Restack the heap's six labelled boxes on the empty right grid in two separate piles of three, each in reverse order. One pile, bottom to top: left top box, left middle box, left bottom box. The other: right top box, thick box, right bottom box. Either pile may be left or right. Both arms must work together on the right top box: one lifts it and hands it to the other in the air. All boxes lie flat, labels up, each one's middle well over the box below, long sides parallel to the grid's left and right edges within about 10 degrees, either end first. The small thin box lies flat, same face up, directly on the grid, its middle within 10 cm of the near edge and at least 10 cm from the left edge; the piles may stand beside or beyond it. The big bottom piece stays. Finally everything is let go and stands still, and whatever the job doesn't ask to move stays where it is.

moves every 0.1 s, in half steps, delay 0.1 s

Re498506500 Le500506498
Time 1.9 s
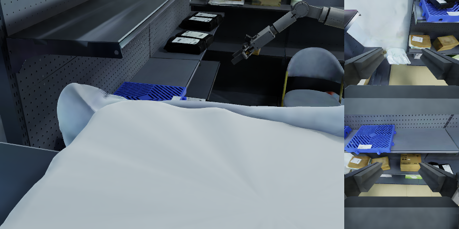C529 R565643639427567513521504598074e704598617 L534656409427567514520502598075e672600380 E500541

R503504505e500512502 L502504500e500512498
R503504505e498518502 L502506500e500518498
R504504507e498518502 L502508500e498518498
R504504507e498518502 L502504500e497518496
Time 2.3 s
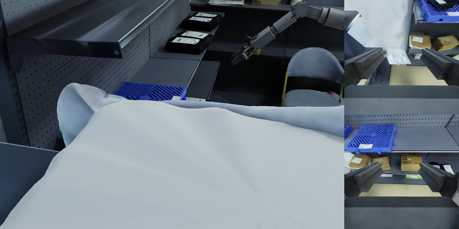C529 R565644638427567512520504598074e703599617 L534656409427567513520502598075e672601380 E500541

R504506507e499516504 L502506500e498516498
R503498504e498518502 L500500500e498518498
Re496516501 Le497516496
R500496502e496518503 L500496500e497518496
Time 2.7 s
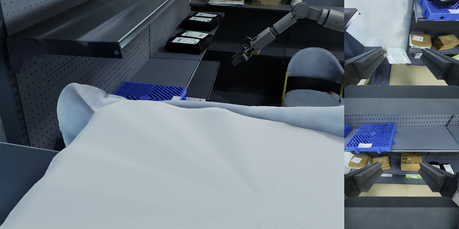C529 R565645638427567512520504598074e703602617 L535657409428568513520502598075e672604380 E500541

Re496518503 Le497518496
R500494502e494518501 L500494500e497518496
R500496500e496516501 L500496500e497518496
R502494500e495516503 L500492500e495518497
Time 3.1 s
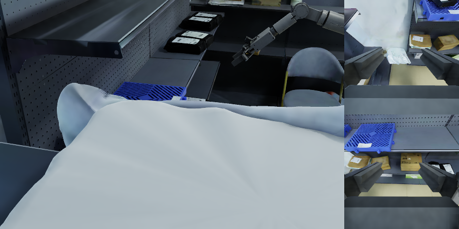C529 R565645639427567513521504598074e703605617 L535657409428568513520502598075e671607379 E500541

R500496500e494516501 L500494500e495516497
R500492500e492518502 L500494500e495518497
R500494500e494516501 Le495518497
R500494500e493518504 L502492500e495518497
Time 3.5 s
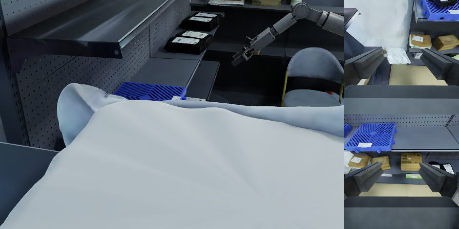C529 R565645638427567512520504598074e702608617 L535658409428568513520502598075e671610379 E500541

Re495516503 L500494500e495518497
R502492500e492516502 L500494500e493518497
R500494500e492516502 Le495516497
R500494500e492516502 L500492500e493518497
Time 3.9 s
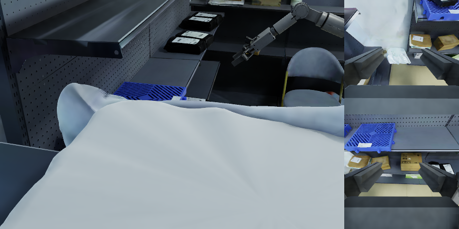C529 R566645639427567512520504598074e701611618 L535658409428568513520502598075e670613378 E500541

R500496500e492516502 L500496500e496516499
R500492500e491516504 L500494500e493518497
R500496500e492516502 L500496500e493516497
R500494500e490516502 L500492500e493518497
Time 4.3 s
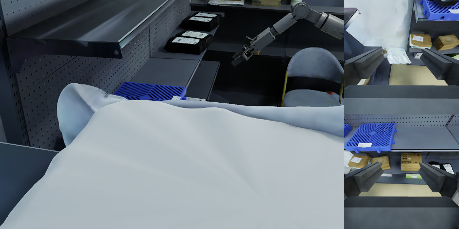C529 R565645639427567512520504598074e700613618 L535658409428568513520502598075e670615378 E500541

R500496500e492516502 L500496500e493518497
R500494500e491516504 L502494500e493518497
R500496500e493514504 L500496500e494516499
R500492500e490516502 L500492500e491516498
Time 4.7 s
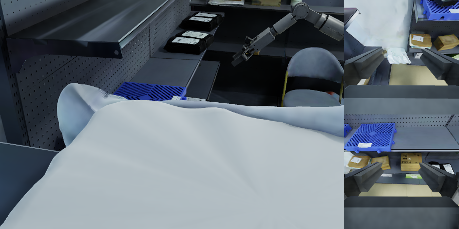C529 R565645639427567513520504598074e699616618 L535658409428568513520502598075e669618378 E500541

R500494500e490516502 L500494500e493516497
R502494500e491516504 L500494500e491518498
Re490516502 Le494518499
R500494500e488516502 L500494500e491518498
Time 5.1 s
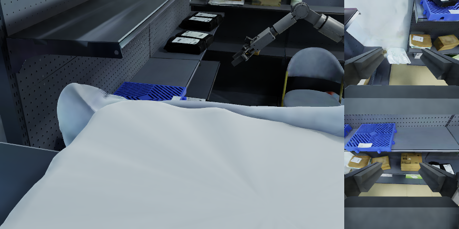C529 R565645638427567512520504598074e697619619 L535658409428568513519502598075e668621377 E500541

R500494500e489514504 L500494500e491516498
R500492500e489514504 L502492500e491516498
R500494500e490514502 L500496500e492516500
R500494500e488516502 L500494502e489518498
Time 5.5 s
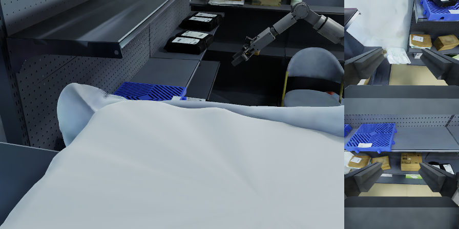C529 R565645639427567512520504598074e696621619 L535658409428568513519502598075e667624377 E500541

R500496500e488514502 L500494502e491516498
R500492500e489516504 L502494500e489518498
R500496500e488514502 L500496500e492516500
R500494500e488516502 L500494500e487518498
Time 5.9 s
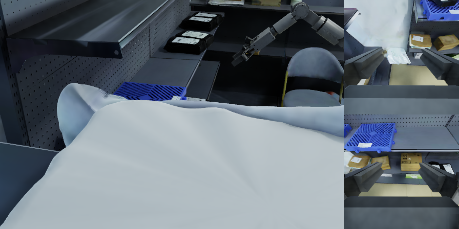C529 R565645639427567512520504598074e695624619 L535658409428568513520502598075e665627377 E500541

R500496500e488514502 L500494500e489516498
R500492500e487514505 L500494500e487518498
R500496500e489514504 Le490516500
R500494500e486514503 L500492500e487516498
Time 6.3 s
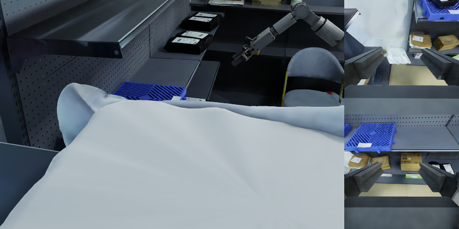C529 R565645639427567512520504598074e693627620 L535658409428568513519502598075e664630377 E500541

R500496500e488514502 L500494500e489516498
R500492500e486514503 L502494500e487516498
R500496500e488514502 L500496500e490516500
R500494500e487514505 L500494500e485516499
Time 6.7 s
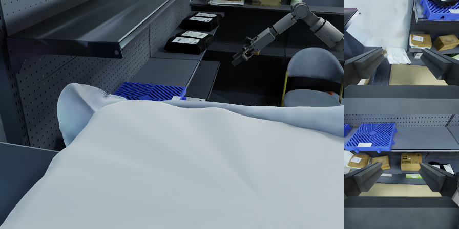C529 R565645639427567512520504598074e691629620 L535658409428568513520502598075e663632377 E500541

R500494500e487514505 L500494500e487516498
R502494500e486514503 L502494500e485516499
R500496500e488512502 L500496500e488516500
R500492500e485512505 L500492500e486516501
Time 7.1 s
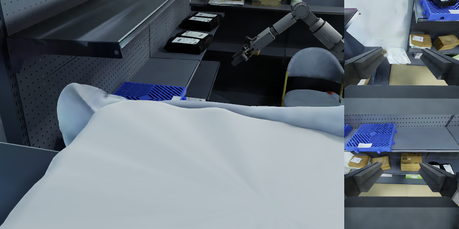C529 R565645639427567512520504598074e690631620 L535658409428568513520502598075e661635377 E500541

R500494500e486512503 L500494500e488514500
R502494500e486512503 L500494500e485516499
R500496500e487512505 Le487516498
R500494500e485512505 L500492500e484516499
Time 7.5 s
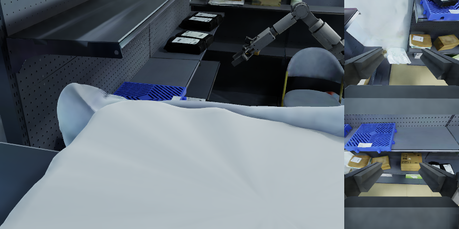C529 R565645639427567512520504598074e688634621 L535658409428568513520502598075e659638377 E500541

R500494500e486512503 L500494500e486516501
R500494500e484512503 L500494500e486516501
R500496500e486512503 Le486514501
R502494500e485512505 L502494500e484514499
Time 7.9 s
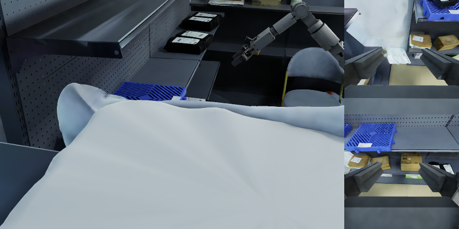C529 R565645639427567512520504598074e686636621 L534657409428568513519502598075e657640377 E500541

R500494500e484510503 L500496500e485514499
R500492500e482510504 L500492500e482514500
R500496500e486510503 L500494500e486514501
R500494500e482510504 L500494500e484514501
